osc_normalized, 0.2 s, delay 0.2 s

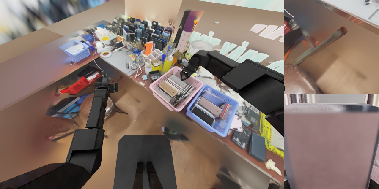R 645 -299 159, 1 1 -100, 68 -74 0, 67. L 606 270 131, 84 9 -54, 3 -99 -11, 99. Base. Camera 218 24 639, 50 0 -87, -1 -100 0

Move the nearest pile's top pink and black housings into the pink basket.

[0.064, 0.038, -0.113, -0.003, 0.028, -0.029, -0.10, 0.000, 0.000, 0.000, 0.000, 0.000, 0.000, -0.99, 0.001, -0.001, 0.002]
